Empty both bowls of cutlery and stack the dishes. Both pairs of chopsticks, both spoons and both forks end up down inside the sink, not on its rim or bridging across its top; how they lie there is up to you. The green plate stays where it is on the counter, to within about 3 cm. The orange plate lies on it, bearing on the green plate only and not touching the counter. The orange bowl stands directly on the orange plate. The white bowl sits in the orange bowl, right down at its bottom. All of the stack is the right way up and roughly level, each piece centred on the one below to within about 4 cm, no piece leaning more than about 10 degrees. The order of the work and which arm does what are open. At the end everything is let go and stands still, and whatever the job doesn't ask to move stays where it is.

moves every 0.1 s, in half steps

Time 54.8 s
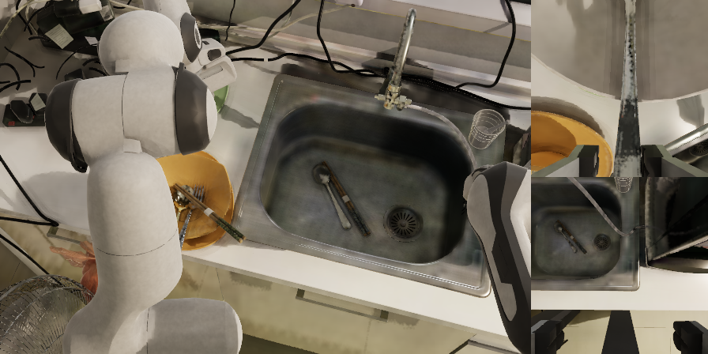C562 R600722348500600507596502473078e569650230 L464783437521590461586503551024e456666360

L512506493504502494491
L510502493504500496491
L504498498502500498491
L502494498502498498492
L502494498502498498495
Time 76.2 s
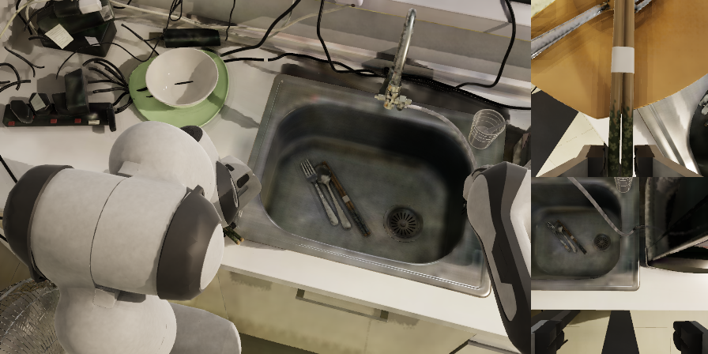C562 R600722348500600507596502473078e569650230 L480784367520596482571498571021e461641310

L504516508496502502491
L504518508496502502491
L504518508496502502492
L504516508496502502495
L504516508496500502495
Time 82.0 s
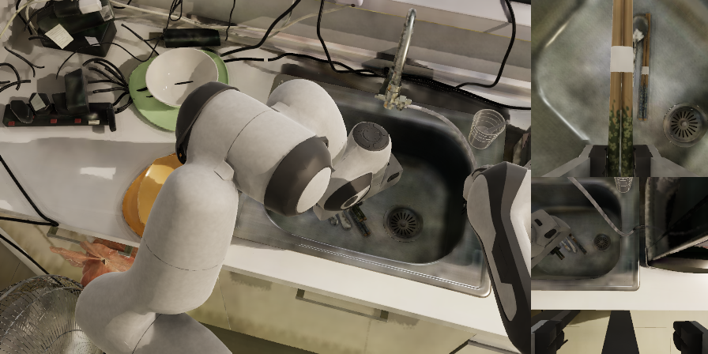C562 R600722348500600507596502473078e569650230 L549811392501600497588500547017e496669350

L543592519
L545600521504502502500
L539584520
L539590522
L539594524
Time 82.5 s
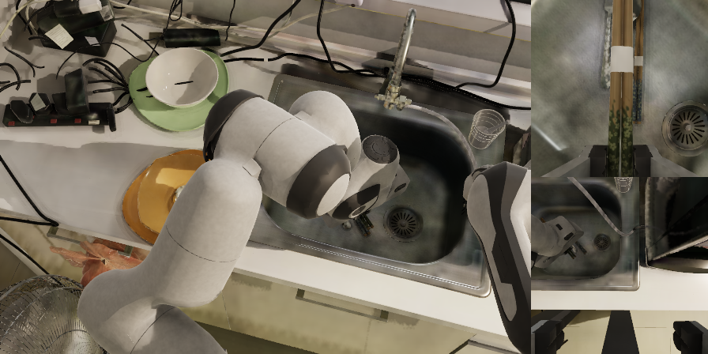C562 R600722348500600507596502473078e569650230 L555824393501600497589500546017e503680354

L542602526
L535586524
L535588522
L533582522
L531578522
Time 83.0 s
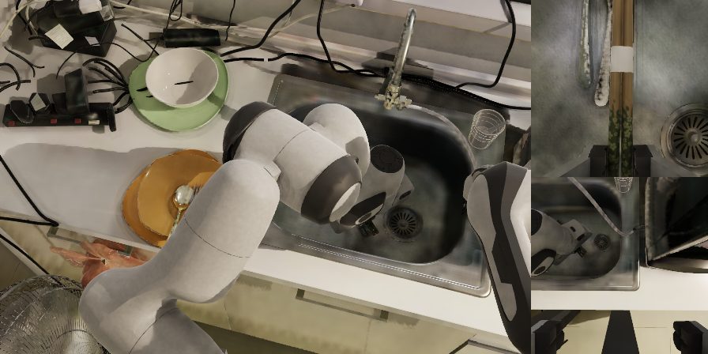C562 R600722348500600507596502473078e569650230 L560835394501600497589501546017e509691357

L529572520
L525564519
L521556517
L517544515
L513538515
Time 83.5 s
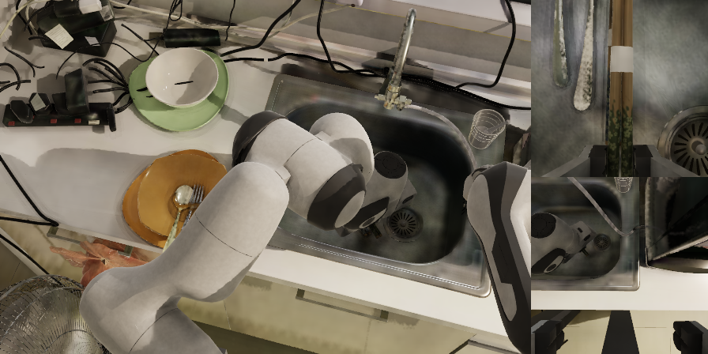C562 R600722348500600507596502473078e569650230 L564844396501600498589500545017e512700358

L511536515
L509536513
L509538513
L509540512
L509534512504500504517
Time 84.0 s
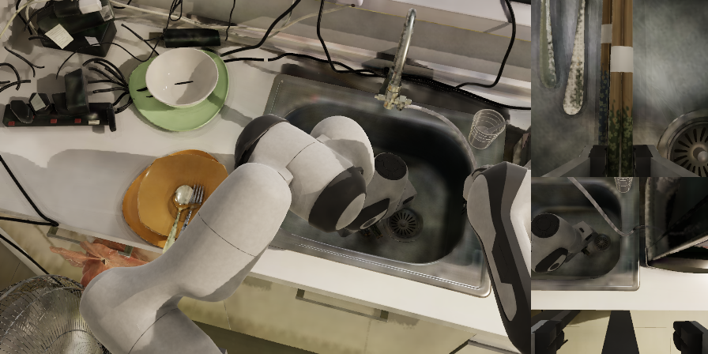C562 R600722348500600507596502473078e569650230 L565847397501600498589500546019e512703358

L507530510504500504517
L507524510504500502512
L504520508
L502518508
L502518508
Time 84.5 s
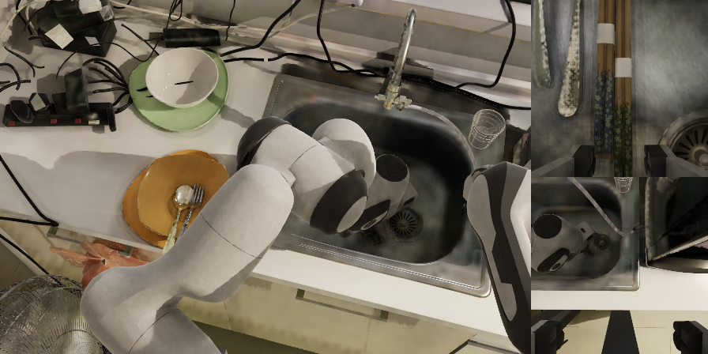C562 R600722348500600507596502473078e569650230 L565848397501600499589500545034e513704358

L502518508
L502518508
L502518508
L502518508
L502516504
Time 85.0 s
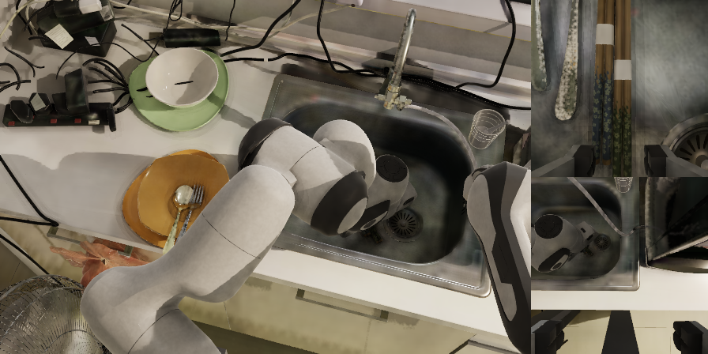C562 R600722348500600507596502473078e569650230 L565849398500600499589500546034e513705358

L502510502
L502504502
hold
hold
hold
hold
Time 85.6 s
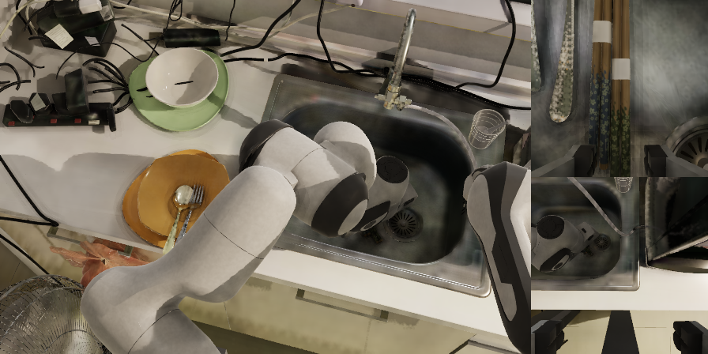C562 R600722348500600507596502473078e569650230 L566850398500600500589500546034e514706358

hold
L470464500
L440426500
L412390495
L389360489
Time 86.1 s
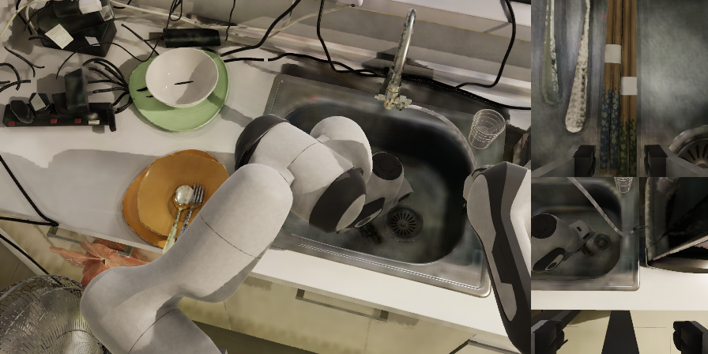C562 R600722348500600507596502473078e569650230 L561845400501600502589499547034e511701358

L407378484
L404370476496504500500
L406366472496506498500
L406356468496508494500
L426386466496508494500
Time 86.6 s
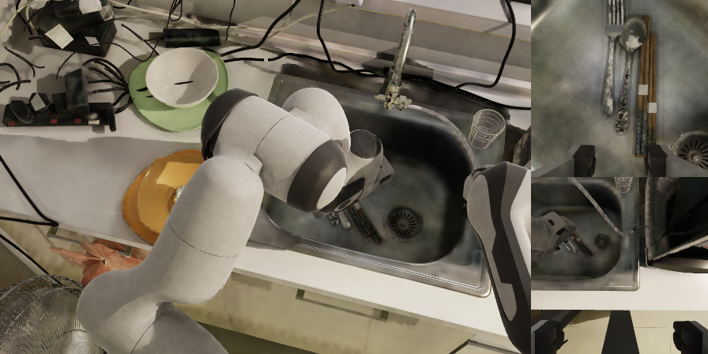C562 R600722348500600507596502473078e569650230 L547824401501600502588498547034e500681356

L424376466496508492500
L428366466497510486500
L428350464497512482500
L426336464499514476500
L436372466499512482500
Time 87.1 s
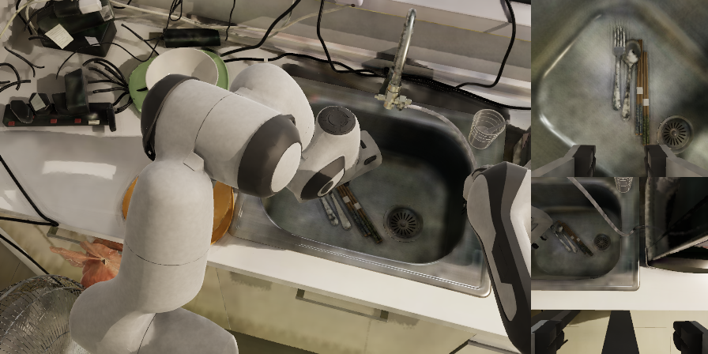C562 R600722348500600507596502473078e569650230 L539802401512599502590488542034e483664351

L434372462501512482500
L425386452501512480500
L435414452499512484500
L421418453501512486500
L423440456502510492500
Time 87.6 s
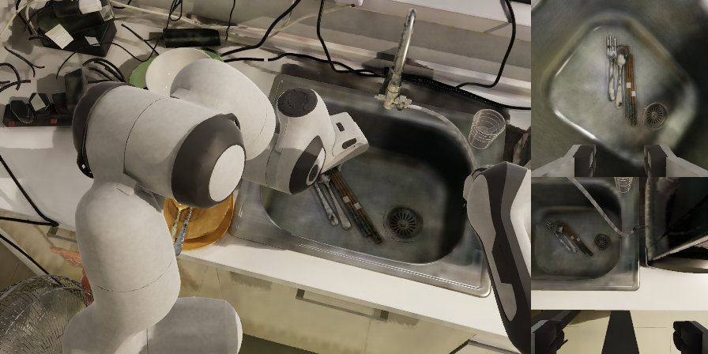C562 R600722348500600507596502473078e569650230 L531783399527596502589474537034e467652341

L415448449501512490500
L404456444501514490500
L392460440501514490500
L405474448502512496500
L399486446502512500500
